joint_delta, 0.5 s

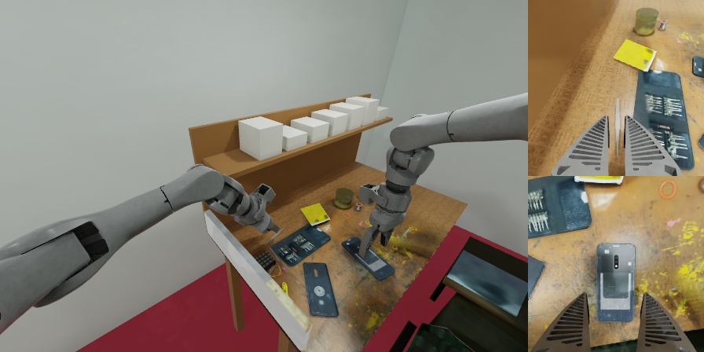R joints 60 -40 -136 -73 101 -63 14, 540 -334 59, 0 0 -100, 46 -89 0, 92. L joints -2 35 59 -96 -73 60 17, 637 -5 54, 47 -39 -79, -66 -76 -2, 26. Base. Camera 46 27 618, 87 0 -50, 0 -100 0

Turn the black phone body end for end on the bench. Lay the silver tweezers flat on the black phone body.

R495501500502501503499502 L498502503500496497501501 B500500500
